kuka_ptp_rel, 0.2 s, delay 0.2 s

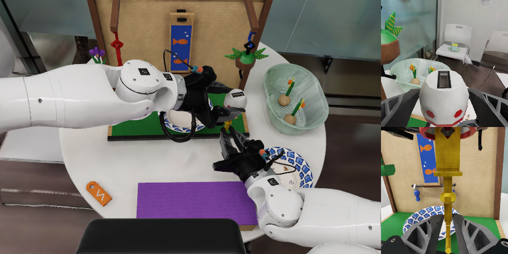R joints -36 -19 -18 -120 55 -35 -44, 425 -166 159, 96 27 -7, 26 -96 -9, 8. L joints -1 -59 18 -95 -90 4 -6, 442 -173 263, 23 -91 -34, -96 -27 7, 52. Camera 3 -3 847, 53 -8 -84, -6 -100 6

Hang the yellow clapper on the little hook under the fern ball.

R: GRIP(0.0)
L: PTP_REL {A1 0.42, A2 -0.10, A3 0.25, A4 0.14, A5 0.35, A6 -0.43, A7 0.04}
L: GRIP(10.1)
